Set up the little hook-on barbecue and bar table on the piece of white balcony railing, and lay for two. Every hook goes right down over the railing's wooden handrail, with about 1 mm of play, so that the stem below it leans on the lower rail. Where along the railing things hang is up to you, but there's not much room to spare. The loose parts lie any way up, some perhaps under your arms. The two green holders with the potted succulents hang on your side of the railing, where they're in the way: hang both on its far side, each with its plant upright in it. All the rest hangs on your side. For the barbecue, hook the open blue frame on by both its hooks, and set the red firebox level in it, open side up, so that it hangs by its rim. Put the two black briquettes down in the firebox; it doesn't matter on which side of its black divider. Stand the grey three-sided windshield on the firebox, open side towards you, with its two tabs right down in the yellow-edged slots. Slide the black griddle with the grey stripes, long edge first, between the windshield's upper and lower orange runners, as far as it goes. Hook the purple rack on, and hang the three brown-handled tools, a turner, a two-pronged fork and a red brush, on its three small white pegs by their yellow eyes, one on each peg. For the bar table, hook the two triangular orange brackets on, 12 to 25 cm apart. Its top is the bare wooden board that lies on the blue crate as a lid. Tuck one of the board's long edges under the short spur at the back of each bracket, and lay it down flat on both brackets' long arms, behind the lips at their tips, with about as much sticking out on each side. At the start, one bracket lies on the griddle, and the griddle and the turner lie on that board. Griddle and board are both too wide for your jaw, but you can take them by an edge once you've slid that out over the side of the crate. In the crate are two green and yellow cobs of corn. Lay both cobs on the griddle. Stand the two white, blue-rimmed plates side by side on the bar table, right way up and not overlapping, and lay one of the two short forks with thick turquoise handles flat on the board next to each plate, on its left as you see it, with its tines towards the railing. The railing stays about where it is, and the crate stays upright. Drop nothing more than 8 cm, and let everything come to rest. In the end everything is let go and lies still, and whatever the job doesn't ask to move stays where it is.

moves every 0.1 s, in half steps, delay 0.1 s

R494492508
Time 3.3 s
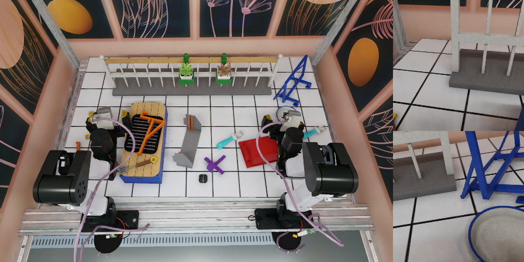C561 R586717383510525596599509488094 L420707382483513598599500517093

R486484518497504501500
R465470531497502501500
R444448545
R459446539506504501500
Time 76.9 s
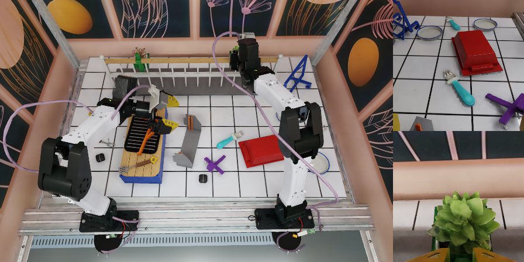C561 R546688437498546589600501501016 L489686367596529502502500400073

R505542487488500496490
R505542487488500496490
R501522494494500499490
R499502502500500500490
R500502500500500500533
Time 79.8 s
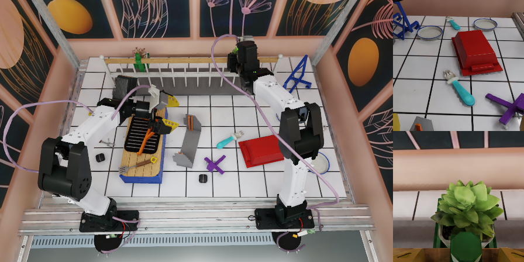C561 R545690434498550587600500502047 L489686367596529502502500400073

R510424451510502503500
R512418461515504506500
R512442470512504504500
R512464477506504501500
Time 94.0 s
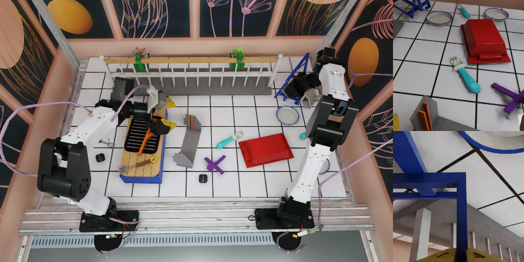C561 R593713414458585533439500421006 L485690369593535509512494401074

R516436470507498474495 L446496496480466516500
R522436467512496465495 L434492501479460518500
R526434469520492459495 L427488502480456521500
R529432472525486454495 L425482505481454519500
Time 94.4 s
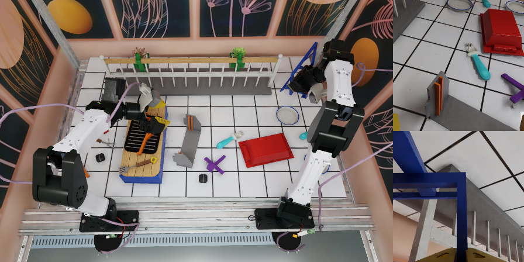C561 R594701411464586538439509421006 L478690370589541519525490404074

R529434479528482452495 L426476508482454520500
R532434487532480449495 L425470512485452519500
R533432488533480447495 L424462514487452520500
R532428492536480446495 L423458513488452518500
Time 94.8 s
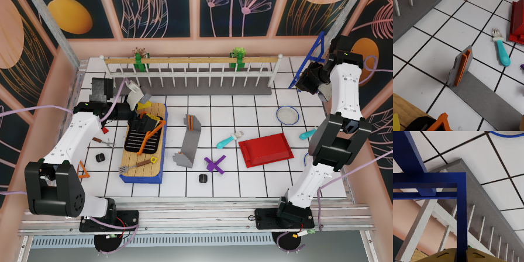C561 R596688402477586547448530420006 L466689372578553534549484414074

R531422496538478446495 L421460512487452520500
R528420506540480447495 L421464508487452520500
R525418516540480447495 L422468506487452520500
R520412531542482447495 L426466503488456518500
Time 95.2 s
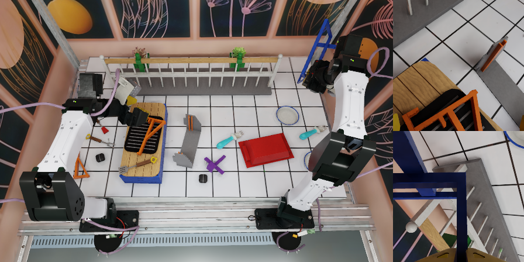C561 R598676397488581558463551422006 L455686375563563545567484428074

R516406543542484447495 L430464503491458518500
R516428543534488457495 L450466500495470513500
R509420550536490458495 L464466499498478508500
R506406557541490456495 L473464499501484503500
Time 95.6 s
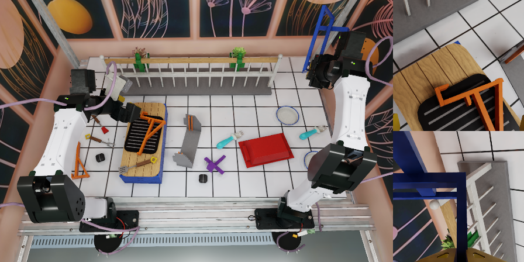C561 R597667398495574568479565427006 L447685376551570550579485441074

R505410555540492460495 L478462502504486502500
R490400561543488457495 L484464500506490501500
R479396568545484454495 L489470499505492503500
R457408572542480452495 L489472499505494503500
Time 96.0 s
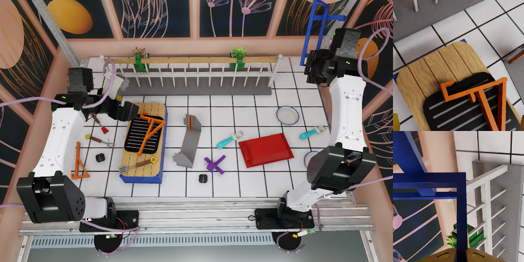C561 R595664401498569572490572431006 L445684376549571551581484444074

R444422574538478450495 L491472500505494503500
R462440566533484459495 L491470500506494501500
R462452563530486461495 L491472500506496501500
R458462566528488461495 L494480499506496501500
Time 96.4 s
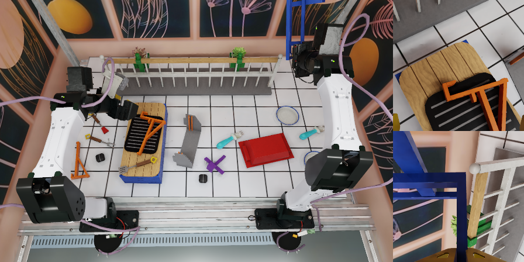C561 R582658406496561579514578440006 L445682376548571552582485446074

R452470565524488463495 L496488498
R440474565524484463495
R442478566523484462495
R447476565523488465495
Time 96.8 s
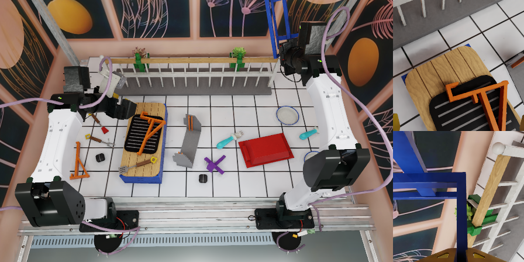C561 R572656409494558581530579446006 L444680376547570555583486446074

R439470563526486464495
R434458560531486464495
R439452558533486468495
R433452557533486468495
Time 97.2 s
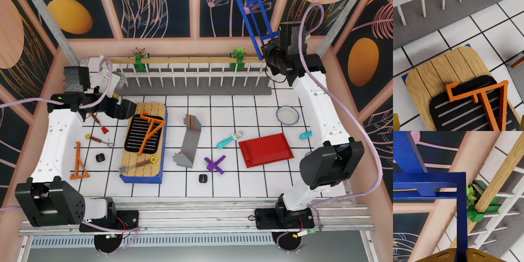C561 R560658411491557582547575453006 L444680376546570555583486447074

R430456555534486466495
R436458552532488470495
R428464545530486469495
R425466542530484466495
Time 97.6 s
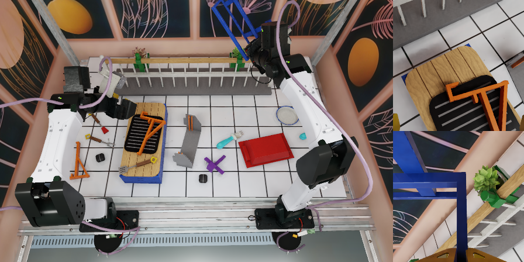C561 R548657412487554584561570464006 L444680376546570555583486447074

R437466541529488470495
R432474534526486469495
R433482528521486466495
R448482529520490472495
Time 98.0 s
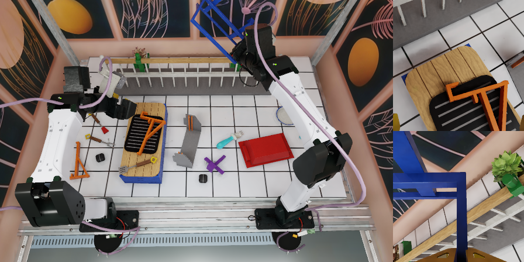C561 R537657410484552584574563475006 L444680376546570555583486447074

R447498519512490470495
R451516510504490463495
R463516514503494470495
R453528507496492466495
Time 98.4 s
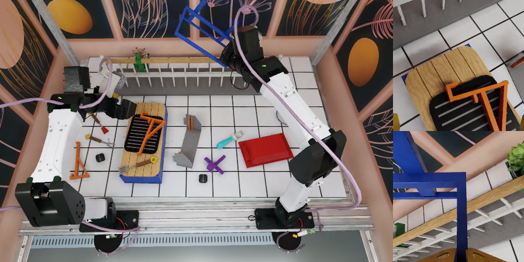C561 R529658408482553583582554483006 L444680376546570555583486447074

R451538503491492461495
R458528507496494466495
R452540501492492464495
R454550498489492462495
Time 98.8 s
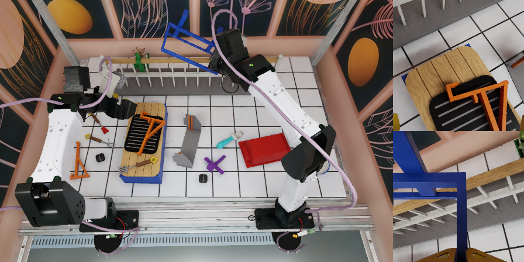C561 R520663404482562576591540488006 L444680376546570555583486447074

R464538508493496467495
R456550506490494463495
R455558508490492459495
R466544513496496466495
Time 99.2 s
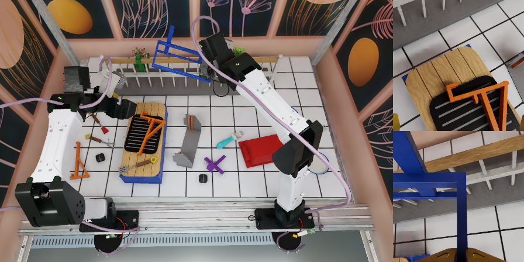C561 R514669400486571569596527492006 L444680376546569555583487446074

R462560520495492463495
R463566528496492461495
R468552535501494469495
R469562545503494470495
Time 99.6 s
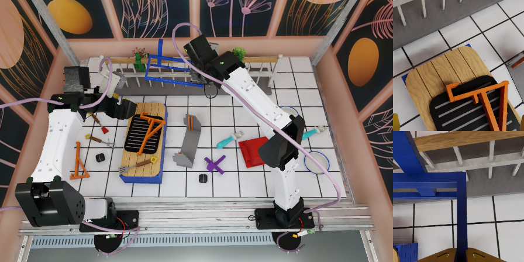C561 R507676400491576564599514497006 L444680376546569555583486447074

R475562550503494470495
R480546555508496477495
R489542558508498481495
R501538557506502485495
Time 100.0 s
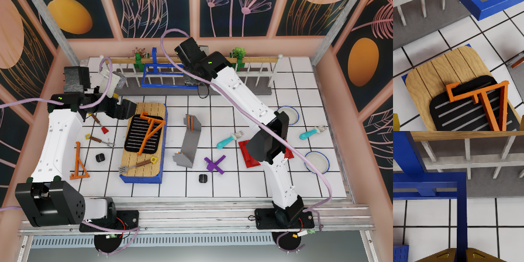C561 R503683404494579561600506502006 L444680376546570555583486447074

R504530565508504489495
R503532563507504490495
R509534550506504489495
R502534542506504489495
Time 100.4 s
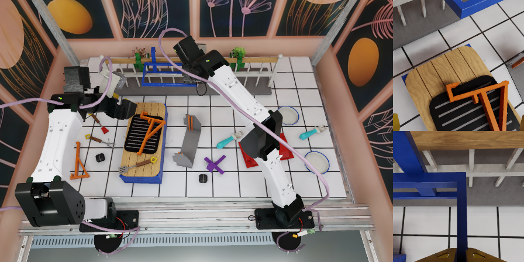C561 R502685408495578562600505503006 L444680376546570555583486447074

R495534538506502492495
R490536540506502492495
R487538541506502492495
R484538543508502493495
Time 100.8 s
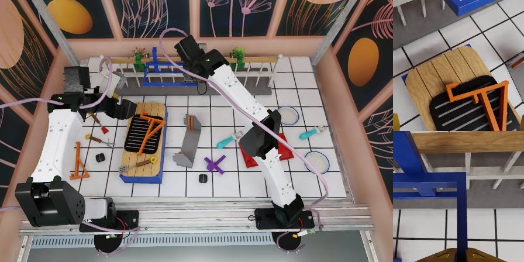C561 R503686410496578562600504502006 L444680376546570555583486447074

R489538537506502492495
R494532533506502492495
R495524531508504493495
R495522531508504493495
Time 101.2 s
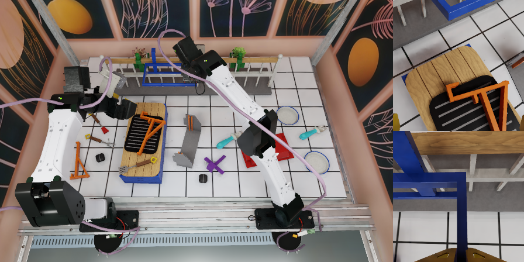C561 R502688412496578562600503503006 L444680376546570555583486447074

R495522531508504493495
R498524533508504493495
R500526525506504492495
R500516521506502494495
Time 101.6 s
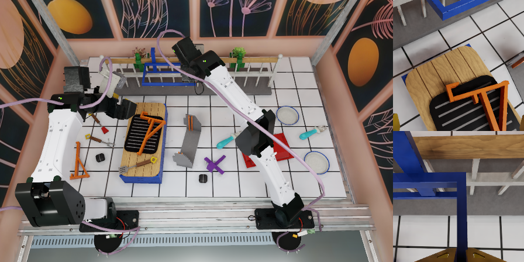C561 R501690413497578563600502503006 L444680376546570555583486447074

R499506515505502498495
R499504511
R499496506
R500494504
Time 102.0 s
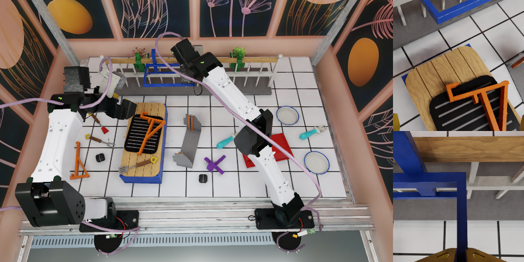C561 R501692415499577564600500502006 L444680376546570555583486447074

hold
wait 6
R498506499
R498512499
R497520501
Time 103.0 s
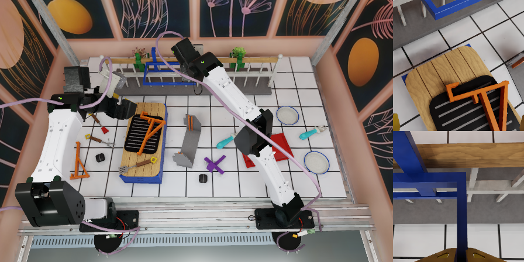C561 R501692416499576565600500502006 L444680376546570555583486447074

R499516502502500501495
R498496504507500504495
R498482504510500507495
R499468502510500507495
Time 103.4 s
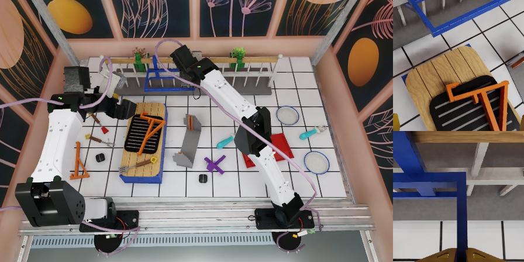C561 R501701417501578562600498501006 L444680376546570555583486447074

R499464502511500508495
R499462502510500507495
R501462503510500507495
R501460503511500506495
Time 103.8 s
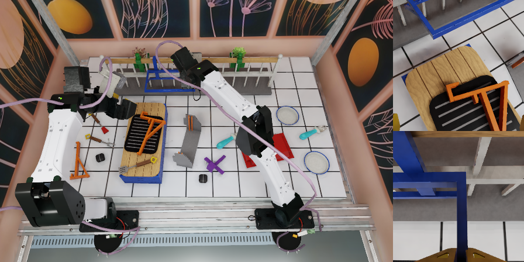C561 R501702417500578563600498501006 L444680376546570555583486447074

R502460501511500506495
R502460501509500505495
R502460501509500505495
R502460501509500505495
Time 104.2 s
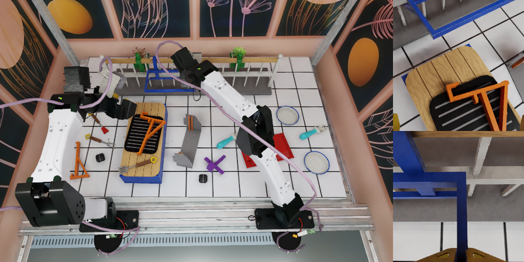C561 R501703417500578563600499501006 L444680376546570555583486447074

R502462501509500505495
R500466500506500506495
R501484498
R501506498
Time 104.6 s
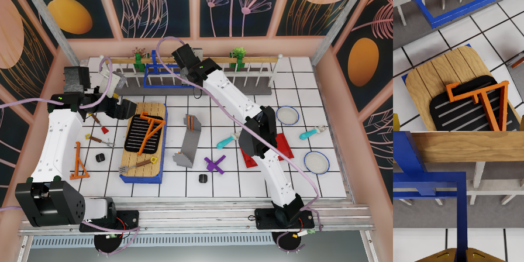C561 R501696417498574567600502502006 L444680376546570555583486447074

R501516498
R501516498
R501516498
R501516498
R501516498
R499516497
R499516497
R499514497
R498514499
R498512499
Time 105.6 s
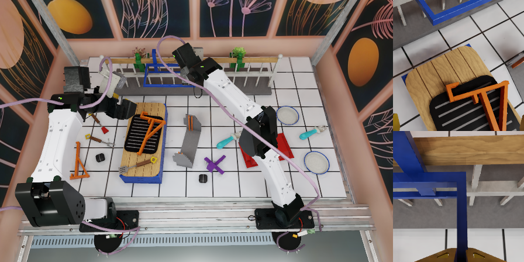C561 R501696417498574567600502502006 L444680376546570555583486447074

R497510501
R497510501
R497508501
R497504501
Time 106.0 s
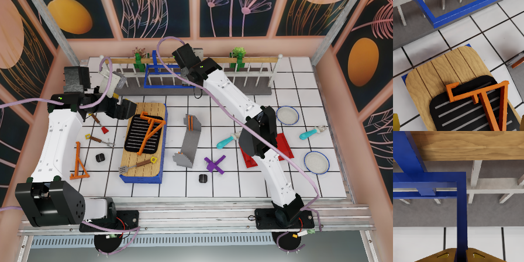C561 R501697417498575566600501502006 L444680376546570555583486447074

hold
hold
hold
hold
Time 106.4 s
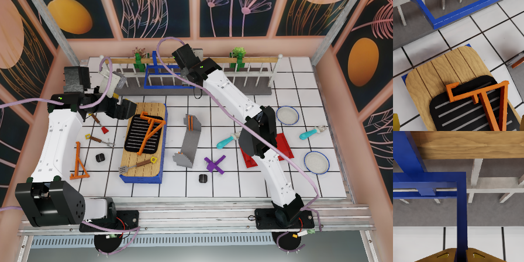C561 R501697417498575566600501502006 L444680376546570555583486447074

hold
R497502501
R497508501
R497516501
R496524503
R497532501498500499495
R497530501
R496520503
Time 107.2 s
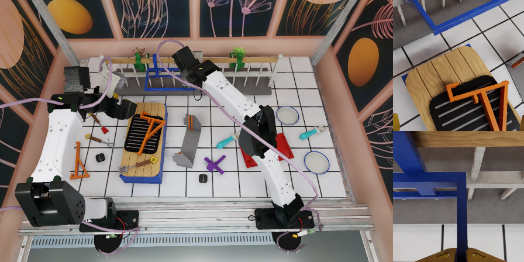C561 R501700417499576565600500502006 L444680376546570555583486447074

R497522501
R498520499499500502495
R496520498
R499516497
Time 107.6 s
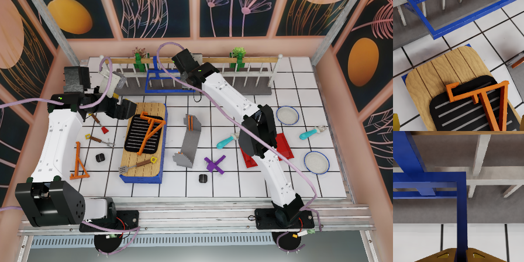C561 R501703417499576564600500502006 L444680376546570555583486447074

R498520495496500503495
R498522490
R500524487493500501495
R500524487493500501495
